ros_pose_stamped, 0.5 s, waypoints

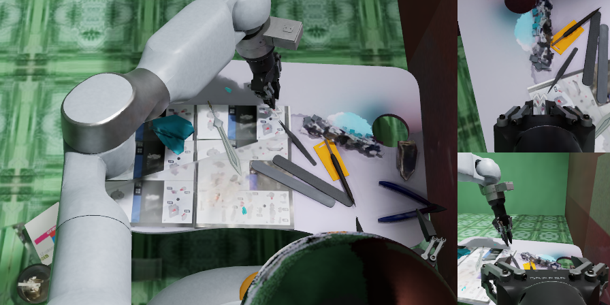R 296 -202 174, 95 15 -28, 15 -99 -2, 102. L 581 -35 43, -13 -24 -96, -93 35 3, 22. Camera -16 67 1170, 39 -1 -92, -1 -100 0
right_pose: {position: {x: 0.2963, y: -0.2023, z: 0.1741}, orientation: {x: -0.799, y: -0.055, z: -0.597, w: 0.052}}
right_gripper: {position: 0.1018}
left_pose: {position: {x: 0.5813, y: -0.0352, z: 0.0433}, orientation: {x: 0.565, y: -0.814, z: 0.063, w: 0.121}}
left_gripper: {position: 0.0216}

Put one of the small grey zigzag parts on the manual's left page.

left_pose: {position: {x: 0.4655, y: 0.1219, z: 0.0424}, orientation: {x: 0.547, y: -0.825, z: 0.072, w: 0.122}}
left_gripper: {position: 0.0202}
